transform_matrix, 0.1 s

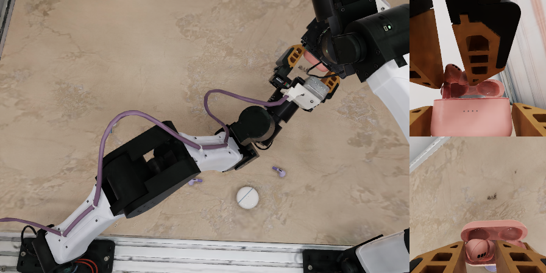R 389 -195 251, 55 -15 -82, -57 -79 -24, 22. L 378 -192 213, 74 -57 36, -51 -82 -26, 60. Camera 18 16 802, 31 0 -95, 4 -100 1
right matrix: 0.611 -0.566 0.554 0.389 -0.596 -0.789 -0.149 -0.195 0.522 -0.239 -0.819 0.251; gripper: 0.022
left matrix: -0.444 -0.506 0.739 0.378 -0.009 -0.823 -0.569 -0.192 0.896 -0.259 0.361 0.213; gripper: 0.060

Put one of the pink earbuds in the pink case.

right matrix: 0.609 -0.568 0.554 0.388 -0.598 -0.787 -0.150 -0.192 0.521 -0.240 -0.819 0.247; gripper: 0.018
left matrix: -0.443 -0.508 0.739 0.378 -0.009 -0.821 -0.570 -0.192 0.897 -0.259 0.359 0.213; gripper: 0.054
